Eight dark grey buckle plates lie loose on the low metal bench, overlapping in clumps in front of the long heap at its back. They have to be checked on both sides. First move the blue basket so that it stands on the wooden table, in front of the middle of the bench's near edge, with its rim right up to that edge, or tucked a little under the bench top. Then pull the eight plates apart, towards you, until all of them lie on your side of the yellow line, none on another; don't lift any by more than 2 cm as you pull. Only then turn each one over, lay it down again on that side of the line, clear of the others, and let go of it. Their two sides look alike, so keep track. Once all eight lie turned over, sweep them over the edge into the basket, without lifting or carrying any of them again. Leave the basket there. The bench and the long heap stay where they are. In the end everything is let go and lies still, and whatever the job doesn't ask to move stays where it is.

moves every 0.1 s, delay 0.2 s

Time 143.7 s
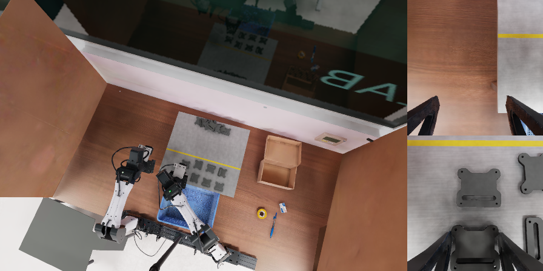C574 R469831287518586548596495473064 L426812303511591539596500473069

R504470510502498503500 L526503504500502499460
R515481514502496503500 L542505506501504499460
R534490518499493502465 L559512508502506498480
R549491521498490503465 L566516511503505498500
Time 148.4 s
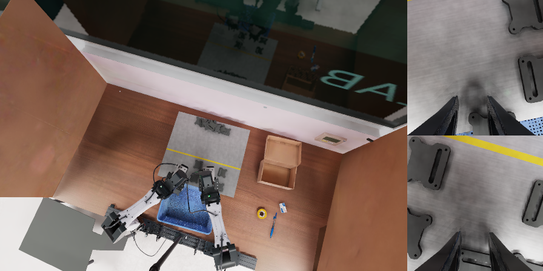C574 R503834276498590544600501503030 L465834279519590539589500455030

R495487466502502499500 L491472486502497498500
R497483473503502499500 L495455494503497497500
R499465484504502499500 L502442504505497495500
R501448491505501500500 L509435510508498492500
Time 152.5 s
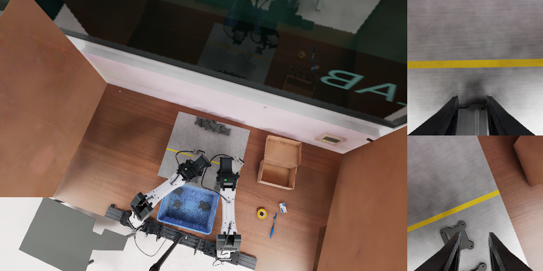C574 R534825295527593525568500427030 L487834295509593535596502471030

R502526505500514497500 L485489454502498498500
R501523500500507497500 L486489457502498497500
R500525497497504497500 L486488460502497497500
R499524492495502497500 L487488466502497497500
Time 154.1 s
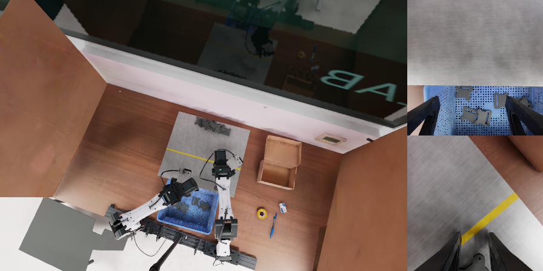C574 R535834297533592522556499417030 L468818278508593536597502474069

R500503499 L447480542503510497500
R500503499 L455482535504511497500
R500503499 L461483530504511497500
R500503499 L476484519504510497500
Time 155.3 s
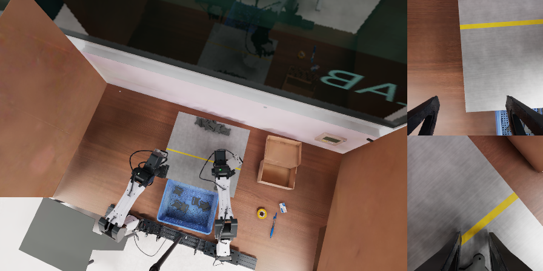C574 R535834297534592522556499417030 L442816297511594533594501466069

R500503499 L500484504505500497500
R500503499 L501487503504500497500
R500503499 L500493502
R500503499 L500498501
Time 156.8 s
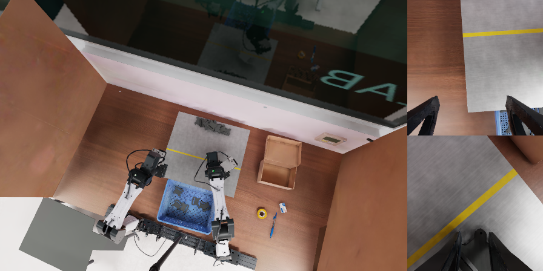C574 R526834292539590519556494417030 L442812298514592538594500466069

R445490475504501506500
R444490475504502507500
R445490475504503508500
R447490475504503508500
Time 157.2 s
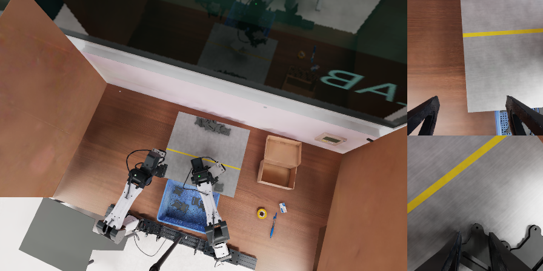C574 R510833284540590520558492419030 L442812298514592538594500466069

R449490477504504508500
R452490478504504508500
R456490482504504508500
R460490486505504508500
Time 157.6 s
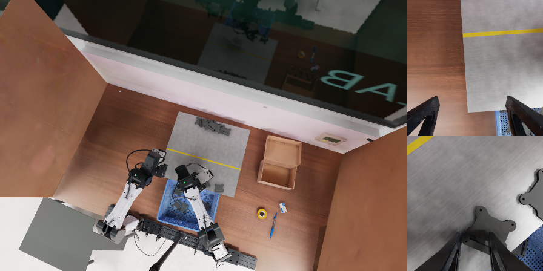C574 R493834275539590519558492419030 L442812298514592538594500466069

R468484492505504507500
R475477496504503506500
R484458501505503506500
R489440505506502506500
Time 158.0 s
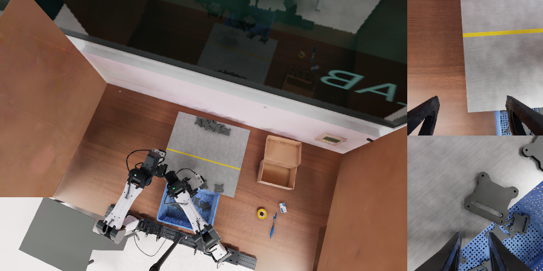C574 R486833270539591517557491418030 L442812298514592538594500466069

R495445508508502507500
R499460509508502507500
R518478506505504505500
R533482506505506504500
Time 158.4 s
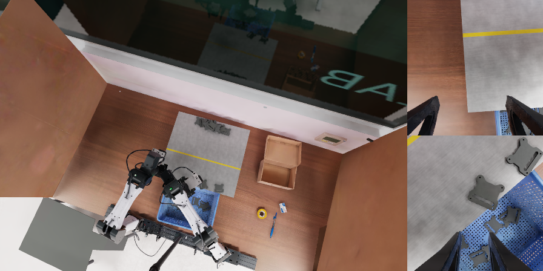C574 R484820270538591518556493417030 L442812298514592538594500466069

R553484507505509504500
R565479506506510504500
R571474505507510505500
R572475505507509504500
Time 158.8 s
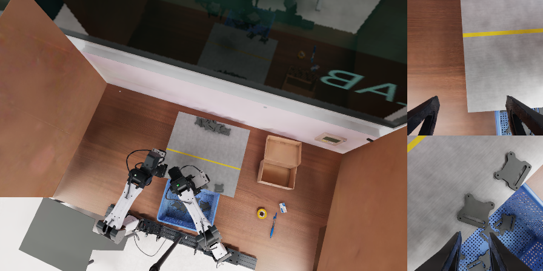C574 R502822273540591511545491411030 L442812298514592538594500466069

R568478504507508503500
R562480504506506503500
R548484503506504502500
R537487502506502502500
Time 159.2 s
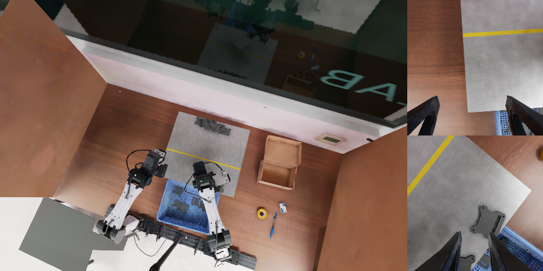C574 R522821274540591507534492406030 L442812298514592538594500466069

R520493500506500502500
R509496500507499502500
R502496500507498502500
R501495500507499502500
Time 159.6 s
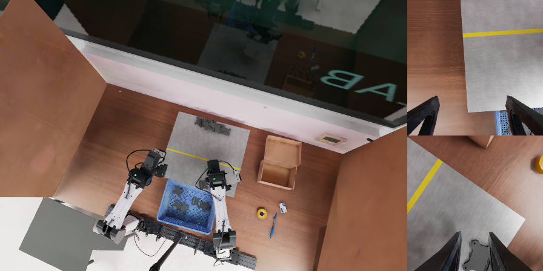C574 R531827275540592505532491406030 L442812298514592538594500466069

R502493500508499502500
R502492501508500502500
R502494501508500502500
R502496502508500502500
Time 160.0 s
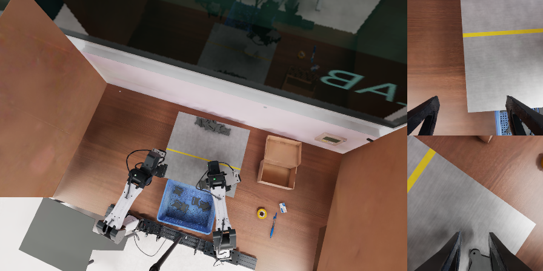C574 R531832274540592505532491406030 L442812298514592538594500466069

R502498501507500502500
R502501501507500502500
R502500501505500502500
R502499500503500501500
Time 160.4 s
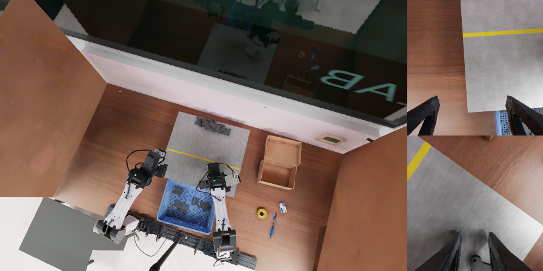C574 R531834275539591510532496406030 L442812298514592538594500466069

hold
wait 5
R495494498 L508496489
R489488496 L515491478500499500500
R480488493 L525484462500497500500
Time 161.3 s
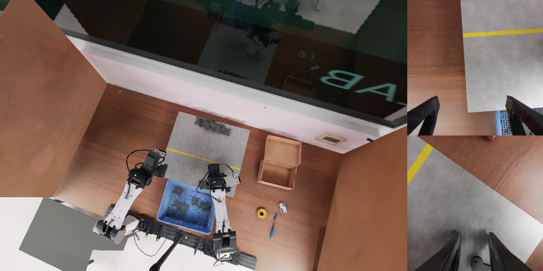C574 R531834275540591510532496405030 L443812297514592537594499466069

R472487492503500502500 L531478450502496500500
R466487490505500503500 L531476449503494499500
R465488486505501503500 L527480452503491499500
R465488483506502503500 L516488467503490500500
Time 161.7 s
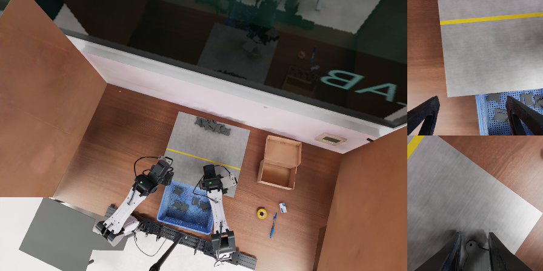C574 R523834271541591508534493406030 L455807281515592535593499464069

R464488480506503504500 L508493479503491500500
R467489481506504505500 L499496491503492501500
R470489483506504505500 L497496495503495501500
R478476488506504506500 L496497497502497501500
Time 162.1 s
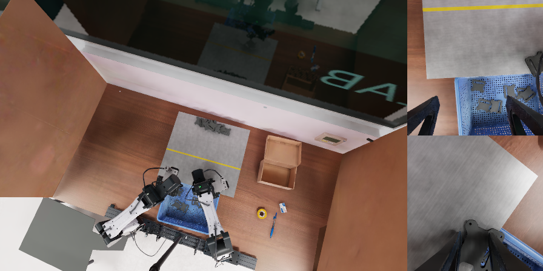C574 R514834266543590508535492407030 L459806274513592537595498469069

R484464491505503506500 L496497497
R489444499507503506500 L496497497
R490428508511502506500 L497497497
R491443513511497506500 L497497497
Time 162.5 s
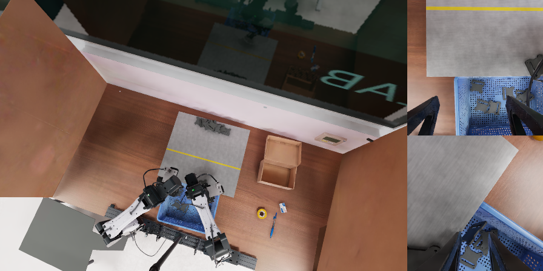C574 R510828260543590503533487406030 L459806274512592538596499472069

R491465516510492506500 L498497498
R491481521506480504500 L498498499
R489484529505468504500
R487483537504457504500
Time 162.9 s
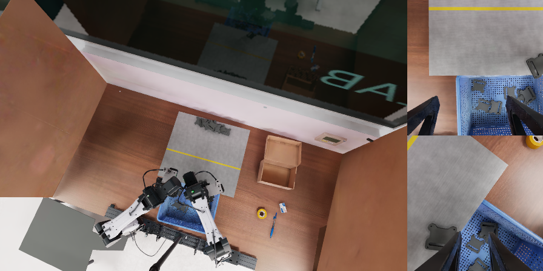C574 R508818265539591512541494409030 L458805274512591539596500472069

R488483539502450502500
R490483538501447501500
R492483537501447501500
R492487530500454500500
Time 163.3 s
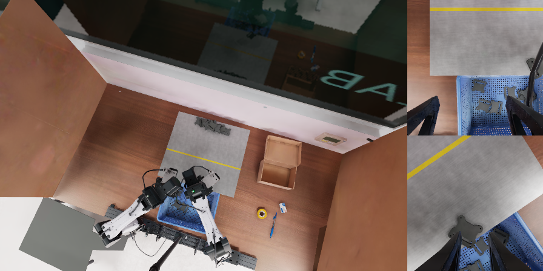C574 R503818278526592529577498437030 L458805274511591539596500472069

R491492525501460500500
R492498518502473501500
R495502510503483502500
R499506502502491502500
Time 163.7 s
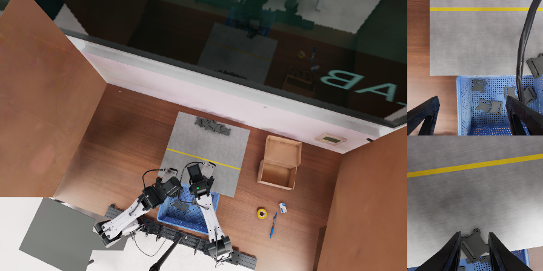C574 R501820285515592535594497467030 L458805274511591539596500472069

R500506501502495502500
R501501502504497503500
R501499503505499503500
R501499502504499503500
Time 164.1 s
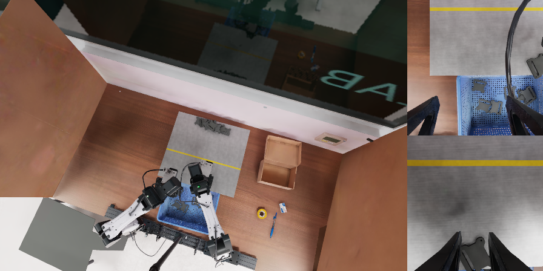C574 R500827285514593534596495472030 L458805274511591539596500472069

R501497503505499503500
R501504504505499503500
R501511503505499503500
R501504502504500503500
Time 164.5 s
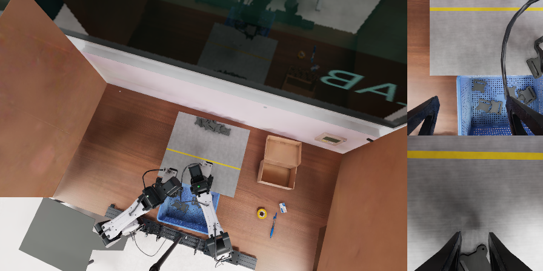C574 R500833285514593534596495473030 L458805274511591539596500472069

R502499500502500503500
R502498499
R502499499
R502499499
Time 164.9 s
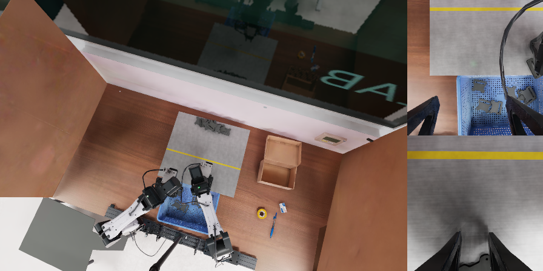C574 R500834286513592537596497473030 L458805274511591539596500472069

R502499499
R502499499
R502499499
R501493493 L493505510
R499488487 L486509521500502500500
R495487476 L475516538500503501500
R492486469 L467522546499505502500
R489487464503500502500 L465522547498508502500
R487487464503500503500 L468521544498510502500
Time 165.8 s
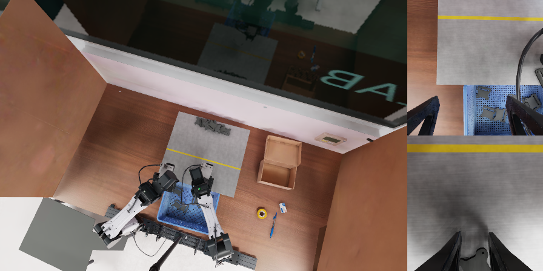C574 R500834281514593535596497472030 L451807285512590541597499475069

R488487466503500503500 L480519532497510503500
R489487469503501503500 L488518520496509503500
R491477477504501503500 L497513510496507502500
R493467484504501503500 L499509508498505500500
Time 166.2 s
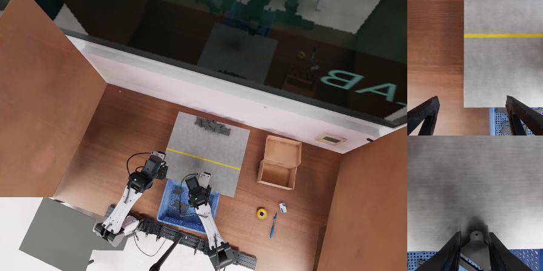C574 R497834269514593535596496473030 L442810296512591540595501470069

R495445494506501504500 L500507506498503500500
R495423504510501505500 L499506506
R498427513513501507500 L499506506
R504446512513500507500 L499506507
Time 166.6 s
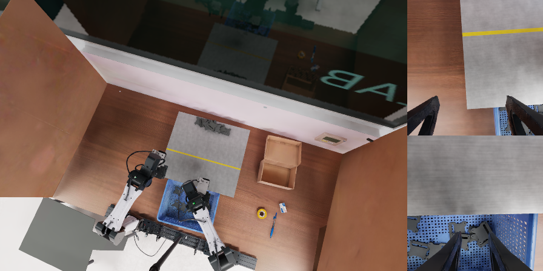C574 R497824263516594529596492473030 L442811296513591538594501466069

R524466508510499505540 L500504505
R541472508508499504540 L501501504
R558473509508497504520 L500499502
R563477508508495503500 L500499502
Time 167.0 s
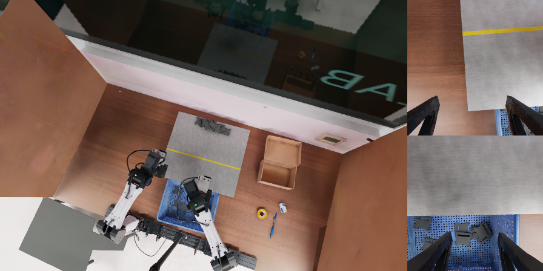C574 R506818266515594532595495470069 L442812297513592537594500466069

R564480507507492503500
R562481506506490502500
R555481506507490502500
R547480507508489501500
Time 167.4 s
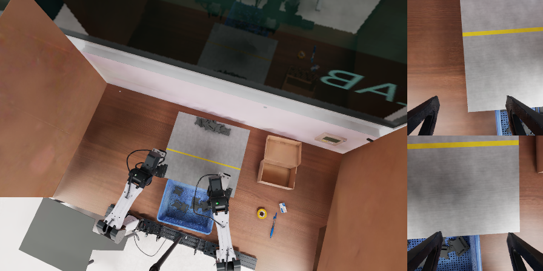C574 R530818269514594532595497468070 L442812298513592537594500466069

R525480506508490501500
R508481506507491501500
R498481507508493501500
R498480507508495501500
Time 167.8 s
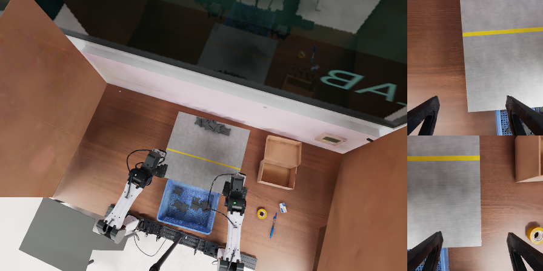C574 R539818269512594533596497474070 L442812298513592537594500466069

R499480506508497501500
R499480506508498501500
R500481506507499501500
R500483504506500500500
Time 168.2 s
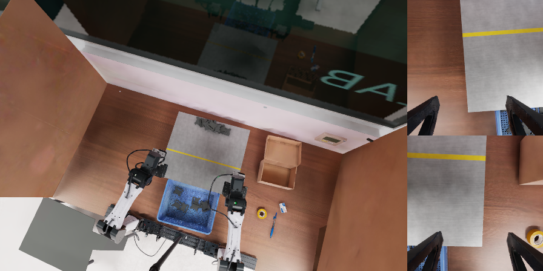C574 R539817270510593534597498476070 L442812298513592537594500466069

R500486502505500500500
R500492500503500500500
R501496500
hold
